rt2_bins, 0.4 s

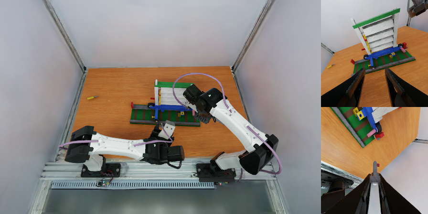R 227 -241 224, 33 -34 -88, 74 -49 47, 14. L 165 -22 211, 93 -11 -34, -21 -94 -28, 43. Camera -173 -9 944, 52 0 -85, 0 -100 0

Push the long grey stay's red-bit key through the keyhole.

0 137 153 145 165 102 90 255 128 128 128 129 128 128 135
